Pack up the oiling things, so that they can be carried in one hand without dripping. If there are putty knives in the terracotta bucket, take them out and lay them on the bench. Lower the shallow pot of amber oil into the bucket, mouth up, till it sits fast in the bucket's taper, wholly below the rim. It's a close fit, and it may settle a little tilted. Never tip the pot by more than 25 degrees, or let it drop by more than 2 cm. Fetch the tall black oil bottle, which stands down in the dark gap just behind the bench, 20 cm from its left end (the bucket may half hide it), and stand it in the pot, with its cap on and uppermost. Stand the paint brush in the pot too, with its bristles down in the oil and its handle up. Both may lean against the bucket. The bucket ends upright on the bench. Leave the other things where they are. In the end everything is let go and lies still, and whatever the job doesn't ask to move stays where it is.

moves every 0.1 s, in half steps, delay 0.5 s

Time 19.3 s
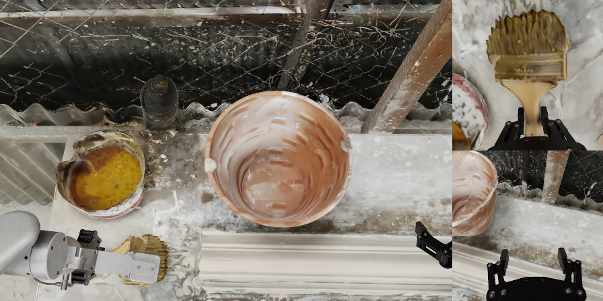C567 R581665291480558579597498526071e574659170 L443708286507599515489516402023e393615218

hold
hold
L502498500498500500518
L502498500498500500518
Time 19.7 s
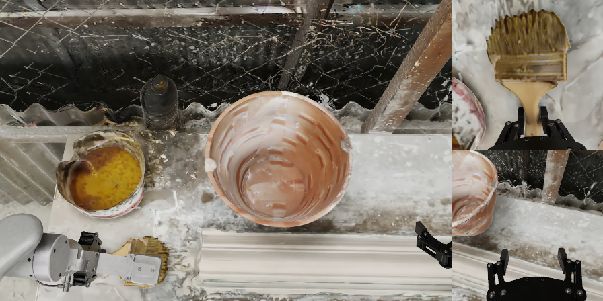C567 R581665291480558579597498526071e574659170 L443710286507599515489516402023e393616218

L500498502500500500515
L498500502500500500505
hold
hold
hold
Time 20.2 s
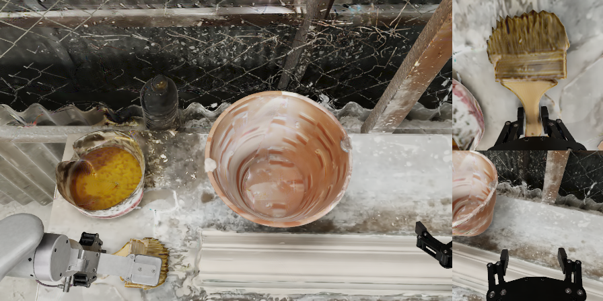C567 R581665291480558579597498526071e574659170 L443710286507599514489515402030e393616218

L500498500
L500496500
L500480498
L500466496
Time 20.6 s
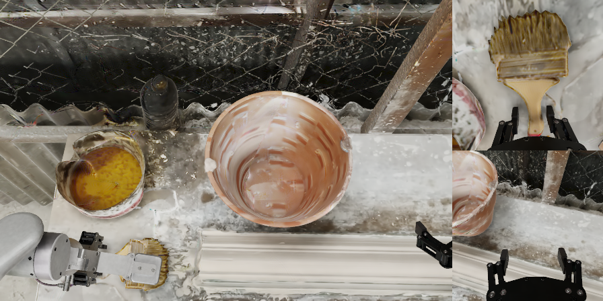C567 R581665291480558579597498526071e574659170 L443710286507599514489515402039e393616218

L497450508500498496500
L493440519499496492500
L491442533499494482500
L491448541494492476500
L487458545492486473500
L496462546494486468500
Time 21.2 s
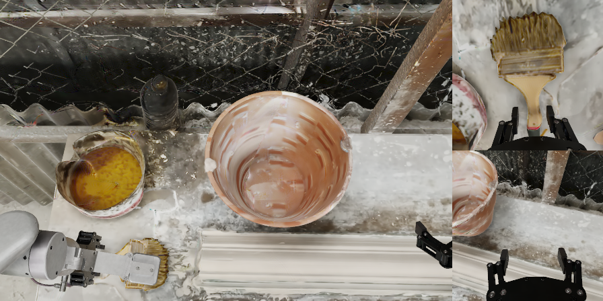C567 R581665291480558579597498526071e574659170 L442706285507599513489514402039e392614218

L497474542494488470500
L499482538492488475500
L502490530492490481500
L502494524497494484500e513494517
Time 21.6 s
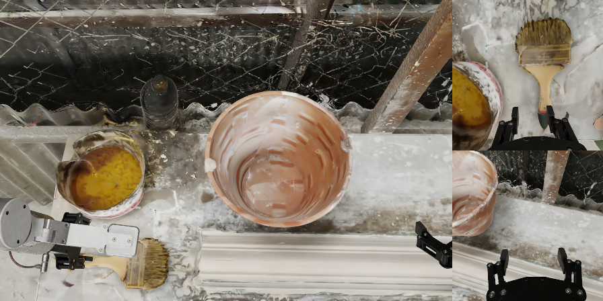C567 R581665291480558579597498526071e574659170 L441696290518598510494512401039e390610218

L502496520497496486500e511490515
L493498519497496492500
L497498516497496492500
L499498514497496492500
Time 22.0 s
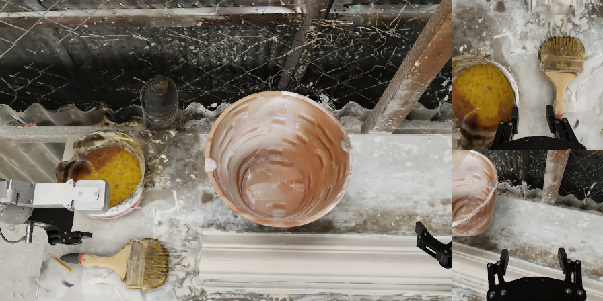C567 R581665291480558579597498526071e574659170 L441690299540592507506505400039e393611221

L501496514497496492500
L503496512497496492500
L501498508
Le500492504
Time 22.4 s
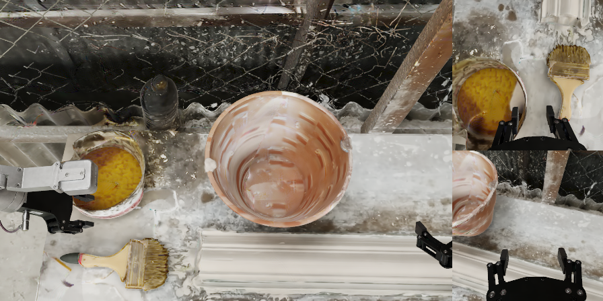C567 R581665291480558579597498526071e574659170 L442689303548588506509502400039e396611224

Le498490502
hold
hold
hold
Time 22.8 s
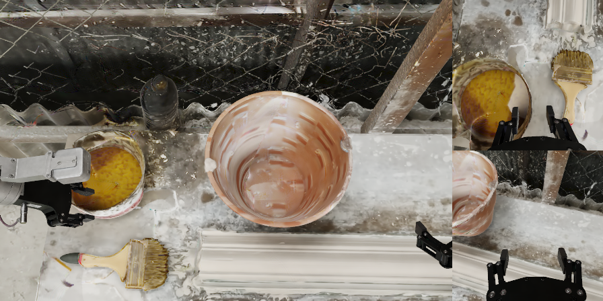C567 R581665291480558579597498526071e574659170 L442688305552585506512500401039e399611226

hold
hold
hold
L504512500
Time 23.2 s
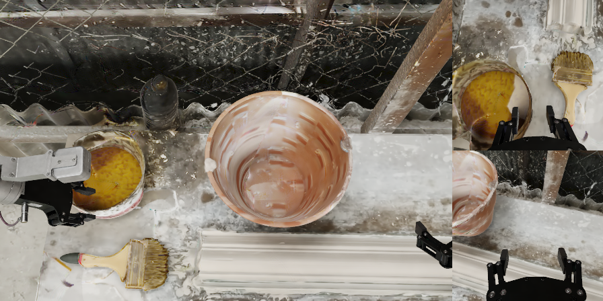C567 R581665291480558579597498526071e574659170 L442688305553585506512499401039e399611226

L506522500500502500500
L510532495
L510532497500502500500
L510530495
L508524497500502500500
L506520498e511498511
L504514498e509494509
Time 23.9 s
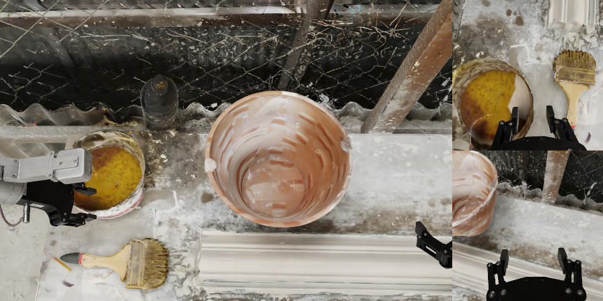C567 R581665291480558579597498526071e574659170 L442691306553585506512500401039e400612227

L502510500498502502500
L506512500
L508514499500502500500
L504514498
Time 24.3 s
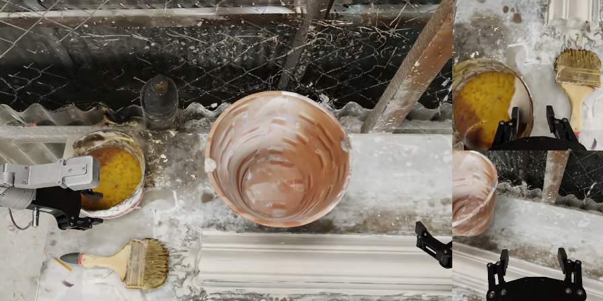C567 R581665291480558579597498526071e574659170 L444696305553584506511500401039e402614228

L504508498
L502504498
hold
hold
